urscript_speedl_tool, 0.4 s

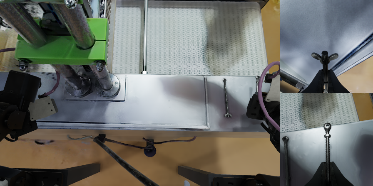R 342 636 162, 12 77 62, 99 -1 -17, 5. L -349 653 112, -43 88 20, 33 36 -87, 5. Camera 696, 0 97 26, 100 0 0

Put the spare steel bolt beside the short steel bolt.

speedl(in_tool([-0.031, 0.113, 0.025, 0.03, -0.01, -0.03]), a=5) # right
rq_move(255) # right
speedl(in_tool([0.112, 0.035, -0.064, 0.09, 0.16, 0.43]), a=5) # left
rq_move(255) # left
